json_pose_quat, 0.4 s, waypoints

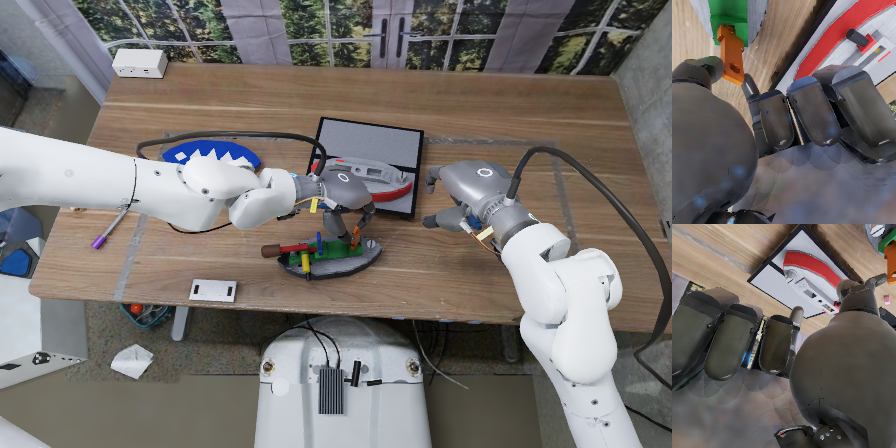R 438 -167 252, 16 14 -98, -97 23 -12, 42, tips -71 -138 228, -69 -191 229, -31 -144 132, -12 -150 119, 3 -158 114. L 437 -37 145, -17 -4 -98, 83 -54 -12, 19, tips -64 150 219, -64 178 220, -29 146 128, -12 151 120, 5 160 111. Camera 121 -9 855, 42 1 -91, 0 -100 -2
{"right": {"position": [0.438, -0.167, 0.252], "rotation": [0.105, -0.622, 0.776, 0.006], "gripper": 0.042, "thumb": [-0.071, -0.138, 0.228], "index": [-0.069, -0.191, 0.229], "middle": [-0.031, -0.144, 0.132], "ring": [-0.012, -0.150, 0.119], "little": [0.003, -0.158, 0.114]}, "left": {"position": [0.437, -0.037, 0.145], "rotation": [0.025, -0.873, -0.481, 0.083], "gripper": 0.019, "thumb": [-0.064, 0.150, 0.219], "index": [-0.064, 0.178, 0.220], "middle": [-0.029, 0.146, 0.128], "ring": [-0.012, 0.151, 0.120], "little": [0.005, 0.160, 0.111]}}

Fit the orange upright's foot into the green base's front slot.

{"right": {"position": [0.438, -0.167, 0.251], "gripper": 0.044, "thumb": [-0.070, -0.138, 0.228], "ring": [-0.012, -0.150, 0.120]}, "left": {"position": [0.433, -0.036, 0.145], "rotation": [0.013, -0.762, -0.640, 0.093], "gripper": 0.000, "ring": [-0.012, 0.151, 0.121]}}
